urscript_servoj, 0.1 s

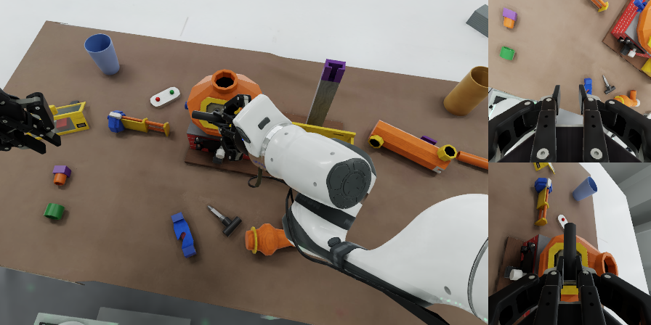R joints 45 11 -8 -124 -39 198 -24, 508 122 218, 54 66 -52, 70 -1 71, 17. L joints -47 -55 31 -137 16 99 -53, 348 383 301, 11 -23 -97, 50 -83 25, 27. Camera 140 4 763, 45 8 -89, 19 -98 1
servoj([0.7813, 0.1989, -0.1376, -2.1596, -0.6814, 3.4482, -0.4212]) # right
rq_move(206) # right
servoj([-0.8248, -0.9640, 0.5465, -2.3982, 0.2755, 1.7215, -0.9323]) # left
rq_move(175) # left

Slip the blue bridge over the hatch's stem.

servoj([0.8092, 0.1733, -0.1644, -2.1969, -0.6650, 3.4514, -0.4344]) # right
rq_move(254) # right
